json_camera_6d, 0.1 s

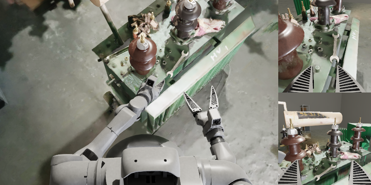R 268 -6 1186, -18 -81 55, 98 -19 5, 119. L 103 -72 1435, 36 -44 82, 89 42 -17, 54. Camera 1410, -2 -34 -94
{"right": {"position": [0.268, -0.006, 1.186], "rotation": [-0.063, -0.550, -0.833, 0.981, -0.185, 0.048], "gripper": 0.119}, "left": {"position": [0.103, -0.072, 1.435], "rotation": [0.269, -0.792, -0.548, 0.892, 0.420, -0.169], "gripper": 0.054}}

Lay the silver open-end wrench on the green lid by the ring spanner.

{"right": {"position": [0.268, -0.006, 1.187], "rotation": [-0.063, -0.550, -0.832, 0.981, -0.186, 0.048], "gripper": 0.120}, "left": {"position": [0.134, -0.090, 1.446], "rotation": [0.278, -0.788, -0.550, 0.884, 0.434, -0.173], "gripper": 0.055}}
